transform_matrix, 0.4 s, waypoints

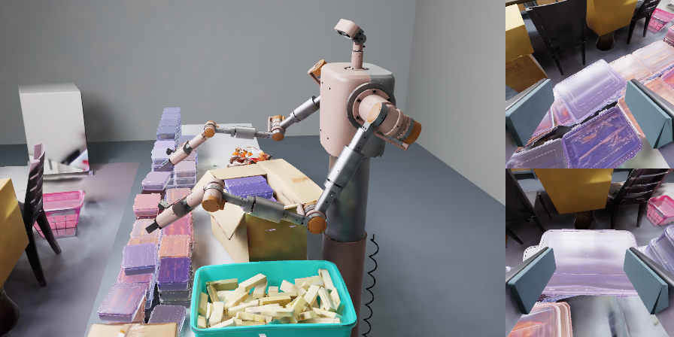R 754 -546 206, 78 -14 -61, -17 -99 0, 63. L 725 250 284, 68 -40 -61, -51 -86 -1, 65. Camera 563 1774 1029, -10 -93 -34, -99 10 0
right matrix: 0.601 -0.171 0.781 0.754 -0.102 -0.985 -0.137 -0.546 0.793 0.002 -0.609 0.206; gripper: 0.063
left matrix: 0.525 -0.507 0.683 0.725 -0.315 -0.862 -0.398 0.250 0.790 -0.006 -0.613 0.284; gripper: 0.065

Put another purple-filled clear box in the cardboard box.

right matrix: 0.595 0.030 0.803 0.733 0.292 -0.939 -0.181 -0.559 0.749 0.342 -0.568 0.209; gripper: 0.064
left matrix: 0.525 -0.506 0.684 0.725 -0.313 -0.862 -0.398 0.250 0.792 -0.005 -0.611 0.284; gripper: 0.064
